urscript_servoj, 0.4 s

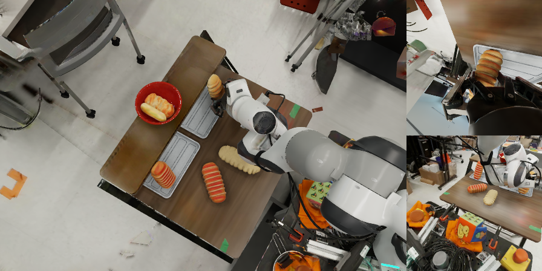R joints 17 59 -27 -100 8 195 -7, 779 -133 81, 63 -31 -71, 1 92 -40, 65. Camera 524 336 1204, 17 -25 -95, -82 -57 0
servoj([0.2942, 1.0299, -0.4730, -1.7486, 0.1465, 3.4061, -0.1254])
rq_move(66)

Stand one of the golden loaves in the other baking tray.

servoj([0.2955, 1.0305, -0.4748, -1.7485, 0.1465, 3.4061, -0.1219])
rq_move(163)
